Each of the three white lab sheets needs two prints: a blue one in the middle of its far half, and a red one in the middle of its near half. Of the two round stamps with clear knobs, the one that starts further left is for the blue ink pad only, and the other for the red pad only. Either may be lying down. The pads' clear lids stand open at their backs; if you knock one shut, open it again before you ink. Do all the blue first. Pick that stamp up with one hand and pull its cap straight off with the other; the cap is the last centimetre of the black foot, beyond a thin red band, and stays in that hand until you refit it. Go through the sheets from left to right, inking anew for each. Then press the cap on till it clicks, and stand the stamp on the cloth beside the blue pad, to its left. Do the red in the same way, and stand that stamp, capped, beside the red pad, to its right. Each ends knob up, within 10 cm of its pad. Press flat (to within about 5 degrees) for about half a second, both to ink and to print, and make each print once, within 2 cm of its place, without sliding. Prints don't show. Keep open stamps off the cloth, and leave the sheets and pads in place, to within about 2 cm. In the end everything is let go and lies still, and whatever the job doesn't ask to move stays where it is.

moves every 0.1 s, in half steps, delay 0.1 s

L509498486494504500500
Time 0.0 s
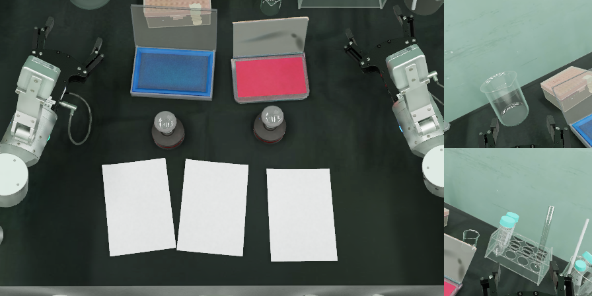C573 R559690363471508596589465529071e598668225 L444695359526511596592526472072e405666221

L519498471488508501500
L528492453480514503500
L535492440474518503500
L526488457484514503500
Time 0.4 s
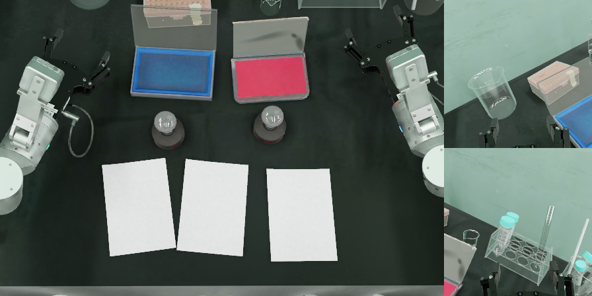C573 R559690363471508596589465529071e598668225 L449695350534524591589522460072e400663218

L526490455484514503500
L533494444476516503500
L526490455482514503500
L528488455484514503500
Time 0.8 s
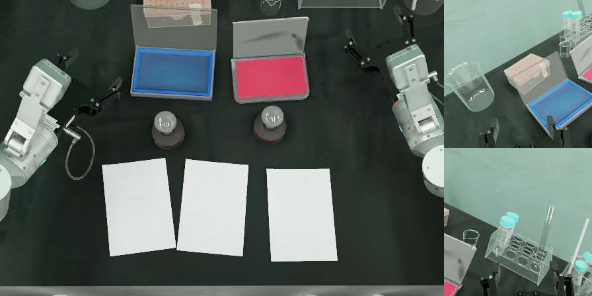C573 R559690363471508596589465529071e598668225 L454694342541536584585518450072e394658215

L533492442476518503500
L528490455482514503500
L526490457484514503500
L532494446478516503500
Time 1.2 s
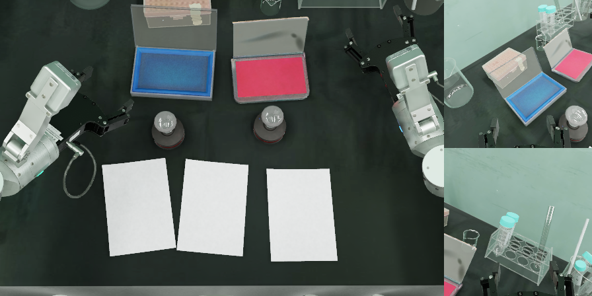C573 R559690363471508596589465529071e598668225 L460693332549547573579511440072e390654214

L526490457482514503500
L522488467486510503500
L521490469488510503500
L521490471490510500500
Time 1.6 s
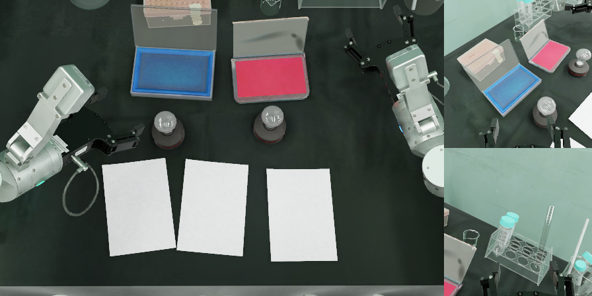C573 R559690363471508596589465529071e598668225 L465693324554557562573504432072e387651215

L515494475490508500500
L511496479492506500500
L508496490
L508498490496504500500
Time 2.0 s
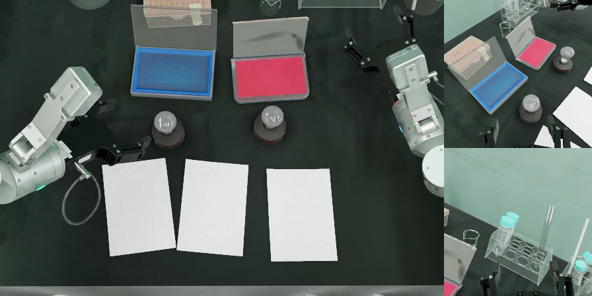C573 R559690363471508596589465529071e598668225 L468692319557561555570500428072e386649216

L507498488494504502500
L507496488494504502500
L509496488496504500500
L509496488496504500500
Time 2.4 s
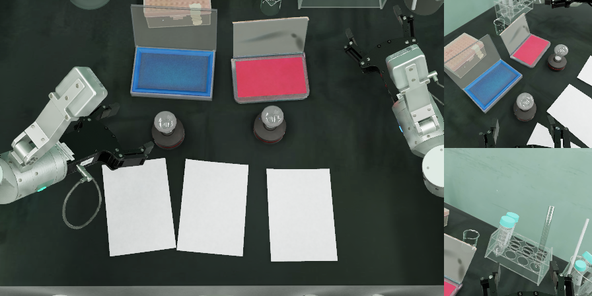C573 R559690363471508596589465529071e598668225 L469691317557564552568498427072e386649217

L506498492
L502498498
hold
hold
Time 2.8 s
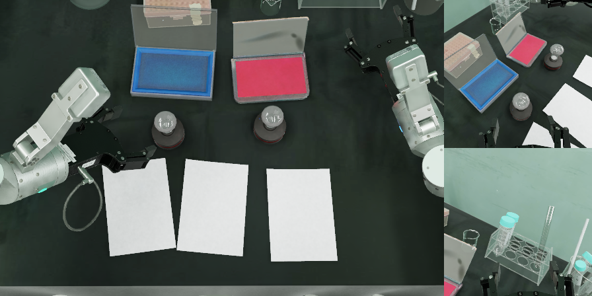C573 R559690363471508596589465529071e598668224 L470691316558564550567497426072e386649217

R502490490500498502500 L510512506500500500484
R501478478498496504500 L521524515500500500484
R499476470498494504500 L535538526500500498484
R492478468498494504500 L542546534500500498492
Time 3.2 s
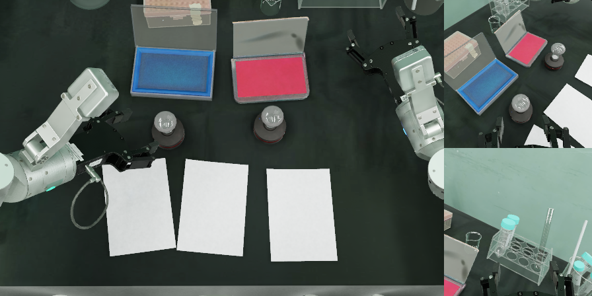C573 R558687360469508595589467531071e600668222 L472695318558565550567497426056e388651219

R493488478 L531532523498500498495
R481488473498494506500 L525520517
R468486461498492508500 L521522519
R456488456498490508500 L523522517
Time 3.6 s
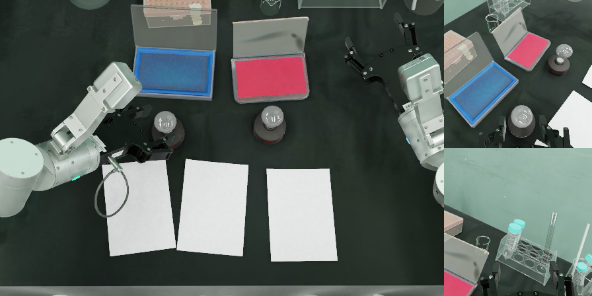C573 R555684354465507594589470535071e602666218 L478701322558565550567496426050e393656224

R452494456496490508500 L519516513
R450498458496490508500 L510506510502500500460
R446498459496490508500 L504502504502500500460
R444500459496492508500 L500500502500500500462
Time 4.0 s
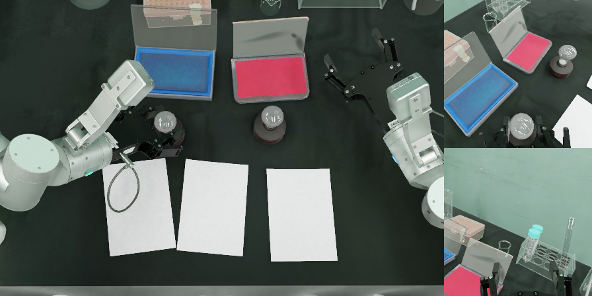C573 R546682346459507591588476541071e603666214 L481704324558564550567497426036e396659226

R444498459498492508500 L500500500500500500468
R444500457498490508500 L500500500500500500468
R444498459496490508500 L502500500500500500468
R444498459496492508500
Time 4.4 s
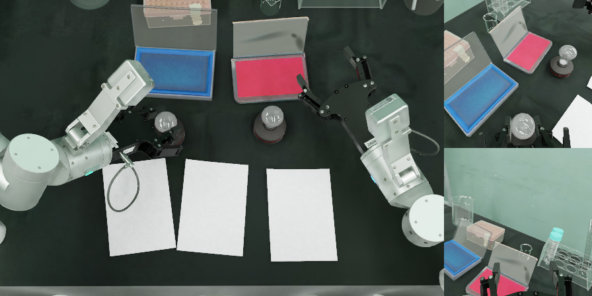C573 R535681338453506588586481547071e602667210 L481704324558564550567497426034e396659226

R444498459496492508500
R444500457496490508500 L500478500
R444498459498490508500 L502456500
R450498462498492508500 L504430504
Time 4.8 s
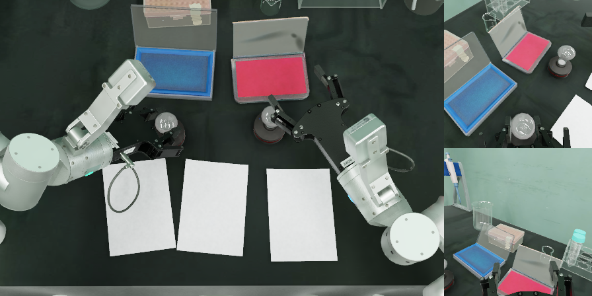C573 R523681329447504584584487553071e601668207 L481700324558565549567496426034e396658227

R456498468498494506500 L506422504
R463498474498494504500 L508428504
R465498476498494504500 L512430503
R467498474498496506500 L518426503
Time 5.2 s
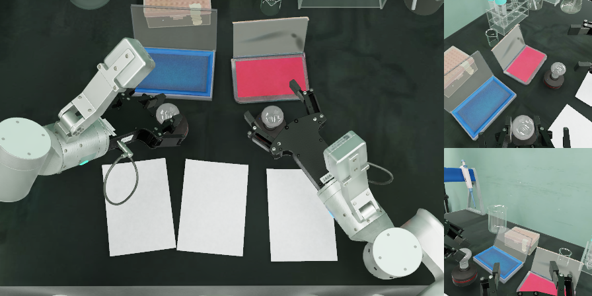C573 R515680324443503582582491557071e599669206 L483688324558565549567496426015e396658230

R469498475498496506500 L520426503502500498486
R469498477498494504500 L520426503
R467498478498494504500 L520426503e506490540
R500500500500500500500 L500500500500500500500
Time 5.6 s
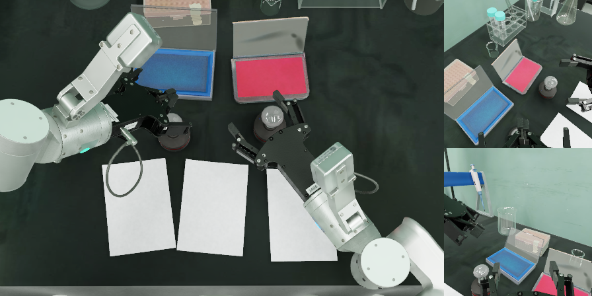C573 R510680320441503581580494559071e598670205 L486676324558565549567495426000e398658234

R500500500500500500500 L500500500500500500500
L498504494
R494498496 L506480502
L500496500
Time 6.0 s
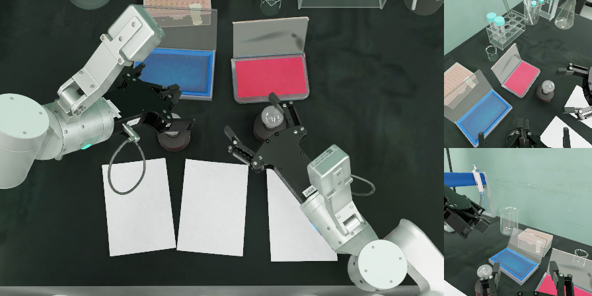C573 R510680320440503580580494560071e597670204 L487674324558565549567495426000e397657236

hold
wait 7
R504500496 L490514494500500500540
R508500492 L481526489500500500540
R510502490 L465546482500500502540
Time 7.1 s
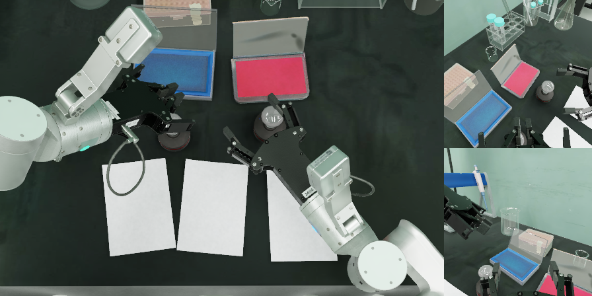C573 R509680319440502580580494560071e598670204 L486675323559564549567495426018e396656234

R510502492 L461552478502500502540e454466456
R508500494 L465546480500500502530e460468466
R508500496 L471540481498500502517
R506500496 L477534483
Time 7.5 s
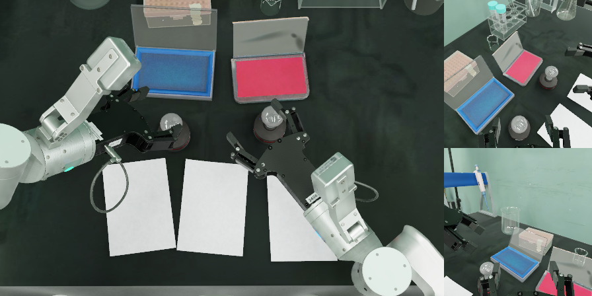C573 R511680317440502580580494560071e599669203 L480683319559564550567496426070e389651226

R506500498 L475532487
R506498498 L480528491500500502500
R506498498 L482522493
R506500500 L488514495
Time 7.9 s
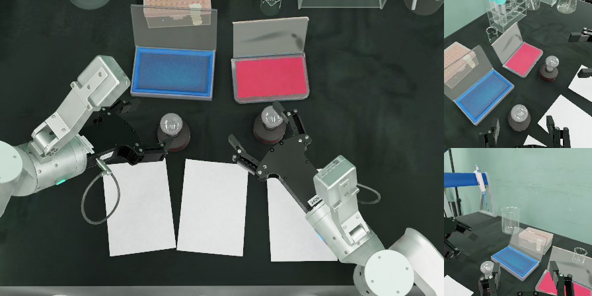C573 R511680316440503580580494560071e600668202 L476688317559564550567496426070e387649223

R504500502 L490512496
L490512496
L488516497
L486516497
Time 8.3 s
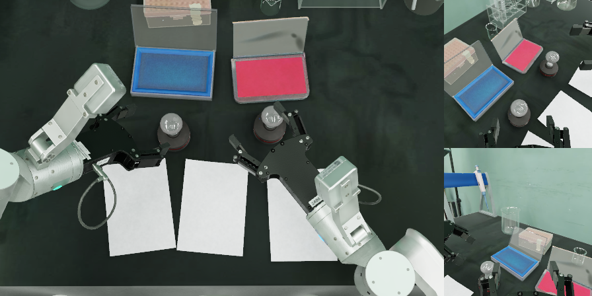C573 R511680316440502580580494560071e600668202 L475690316559564550567496426070e386648221

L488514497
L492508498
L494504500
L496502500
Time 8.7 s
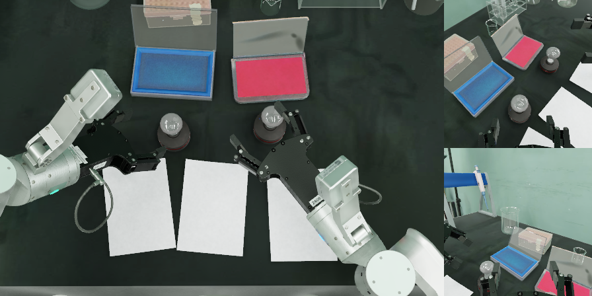C573 R512680316440502580580494560071e600668202 L474692315559564550567496426070e385647220

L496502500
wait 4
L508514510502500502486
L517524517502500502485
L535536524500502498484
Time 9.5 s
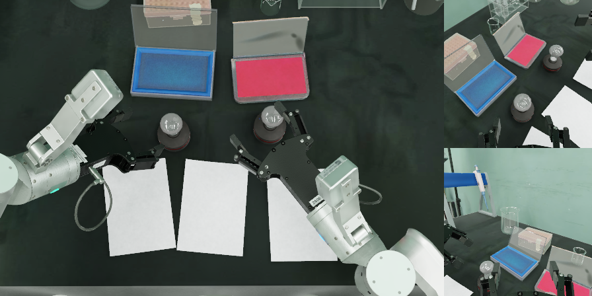C573 R512680316440502580580494560071e600668202 L474694317557565550567498426058e387649222

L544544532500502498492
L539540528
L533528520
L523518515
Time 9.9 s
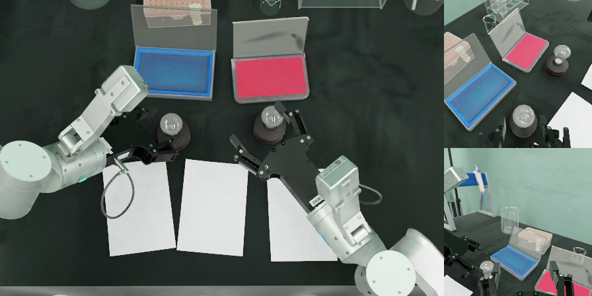C573 R512680316440502580580494560071e600668202 L480701322558564550567498426051e392655226

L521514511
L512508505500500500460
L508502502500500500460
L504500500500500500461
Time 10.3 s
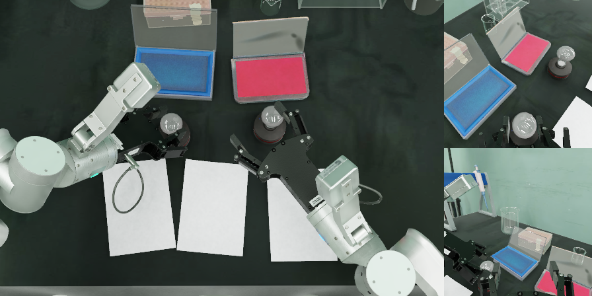C573 R512680316440502580580494560071e600668202 L482704324558564550567498426037e395657228

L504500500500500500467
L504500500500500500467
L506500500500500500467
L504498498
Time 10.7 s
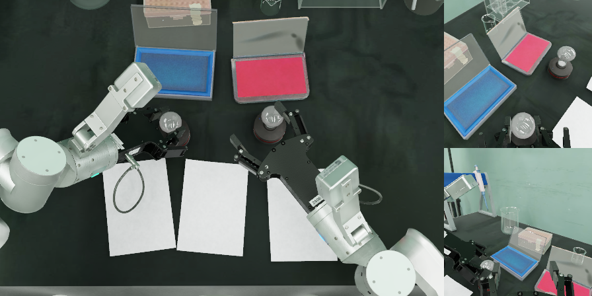C573 R512680316440502580580494560071e600668202 L483704324558564550567498426034e395657228

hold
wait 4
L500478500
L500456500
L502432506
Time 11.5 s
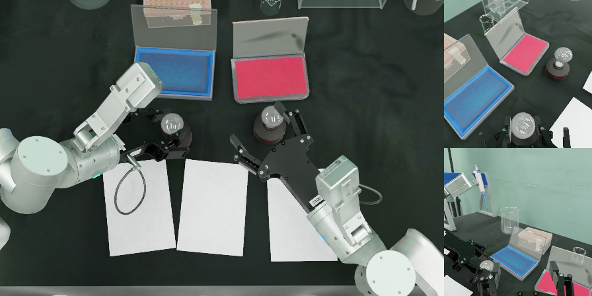C573 R512680316440502580580494560071e600668202 L483702323558565550567497426034e395657229

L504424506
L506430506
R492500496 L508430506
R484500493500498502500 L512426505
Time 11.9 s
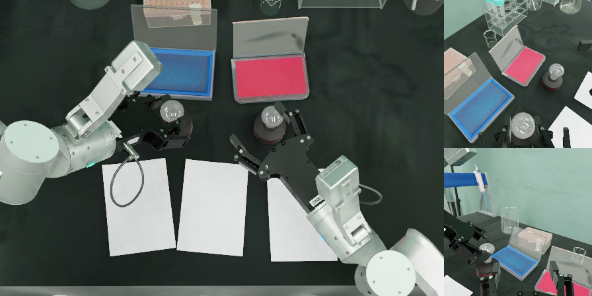C573 R512680317440502580580494560071e600668202 L484689323557565550567497426034e394656231

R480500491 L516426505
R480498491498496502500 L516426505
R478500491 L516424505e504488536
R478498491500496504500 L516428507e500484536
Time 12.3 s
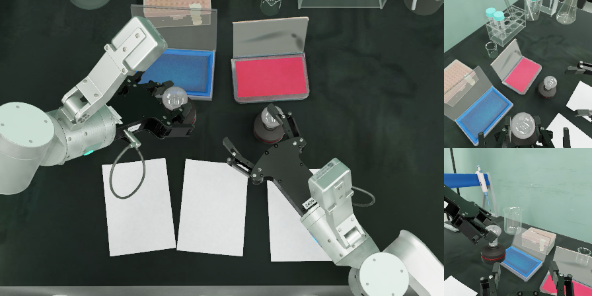C573 R509680315439502580579495561071e598669202 L487676323557565549567497426034e396656235

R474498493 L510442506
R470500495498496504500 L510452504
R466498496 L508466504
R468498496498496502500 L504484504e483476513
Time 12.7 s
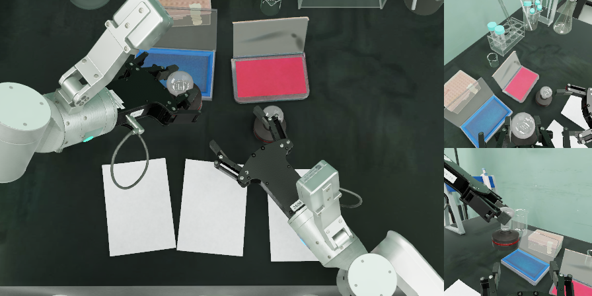C573 R504679314438501578578497562071e596671203 L489666324557565550567498426034e397654241

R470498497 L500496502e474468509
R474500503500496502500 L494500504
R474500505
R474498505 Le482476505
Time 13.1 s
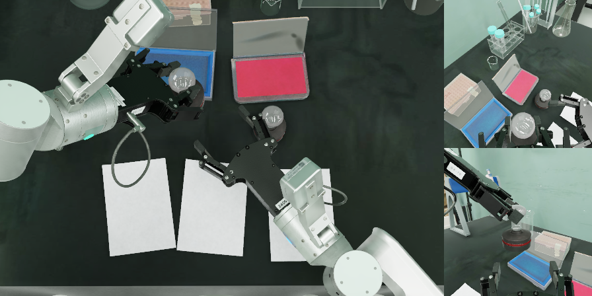C573 R499679315436501577577499564071e593673205 L489664324558564550567498426034e395650243

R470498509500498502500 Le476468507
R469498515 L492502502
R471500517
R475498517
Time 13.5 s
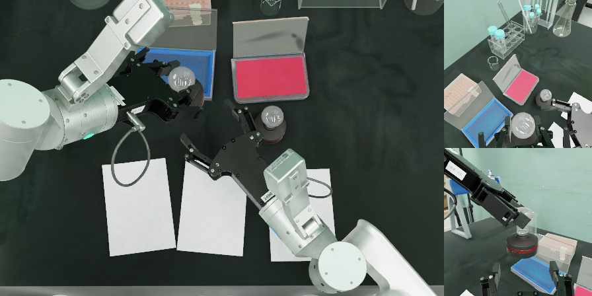C573 R494679317436500577577499564071e589675208 L489664324558564550567498426034e392647244

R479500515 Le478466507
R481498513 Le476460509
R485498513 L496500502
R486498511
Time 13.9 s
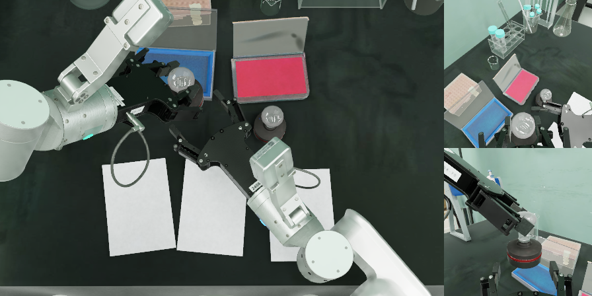C573 R490679321436500577577499564071e585677211 L489664324557565550567498426034e390643244

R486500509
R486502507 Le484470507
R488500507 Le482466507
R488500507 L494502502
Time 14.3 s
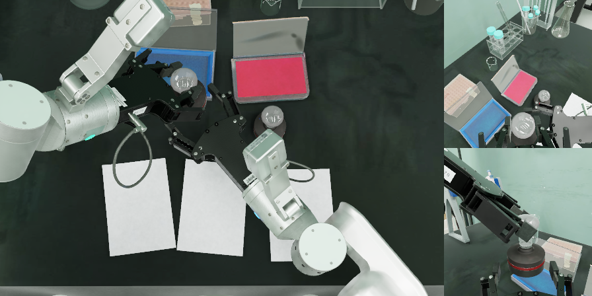C573 R488679323436500577577499564071e584677213 L489664324558564550567498426034e389641245

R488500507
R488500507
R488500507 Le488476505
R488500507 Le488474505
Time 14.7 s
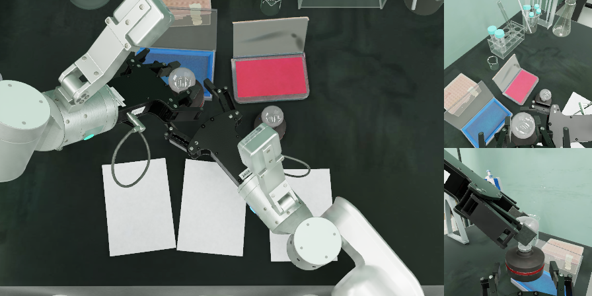C573 R487679324436500577577499564071e582678215 L489664324558564550567498426034e388640245

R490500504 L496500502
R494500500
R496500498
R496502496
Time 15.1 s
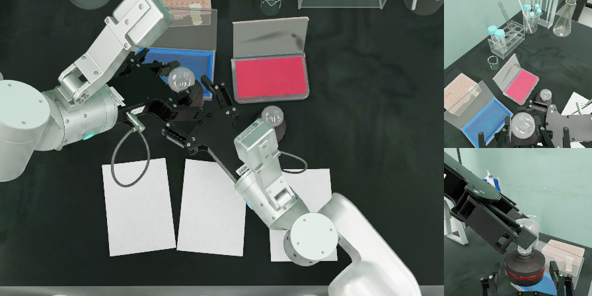C573 R486679326436500577577499564071e581678216 L489664324558564550567498426034e387637246

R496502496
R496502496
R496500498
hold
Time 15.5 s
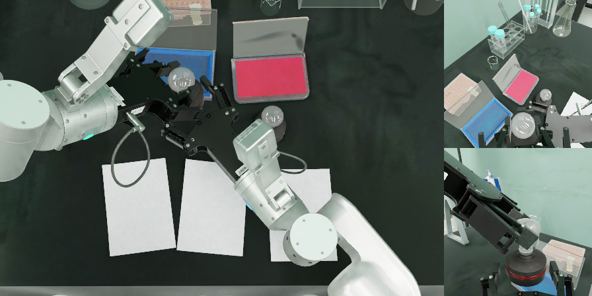C573 R486679325436500577576499564071e581678216 L489664324558564550567498426034e387637246

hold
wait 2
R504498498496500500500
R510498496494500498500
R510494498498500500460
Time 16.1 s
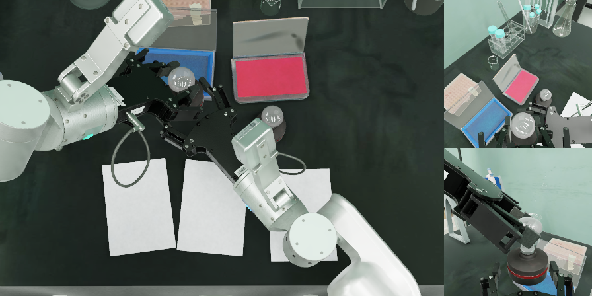C573 R486679325435502576576500565071e581678215 L489664324558564550567498426034e387637246

R506496500500500500460
R502498500500500500460
R502498500500500500460
R502498502500500500460
